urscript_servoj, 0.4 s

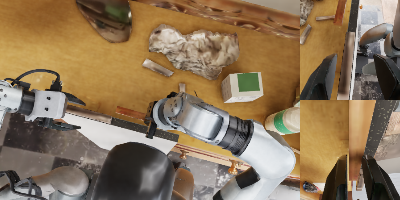R joints -130 -48 67 -11 -78 -75 -22, 186 33 183, -7 39 -92, -100 -1 7, 15. L joints 124 68 121 -24 -84 -14 -80, 142 179 210, 9 -76 -64, -99 -13 1, 46. Camera 101 3 897, 17 5 -98, 29 -96 0
servoj([-2.2711, -0.8329, 1.1634, -0.1968, -1.3600, -1.3096, -0.3808]) # right
rq_move(208) # right
servoj([2.1720, 1.1950, 2.1104, -0.4237, -1.4708, -0.2505, -1.3977]) # left
rq_move(112) # left

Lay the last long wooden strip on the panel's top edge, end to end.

servoj([-2.2879, -0.8390, 1.1645, -0.2311, -1.2453, -1.3080, -0.2783]) # right
rq_move(255) # right
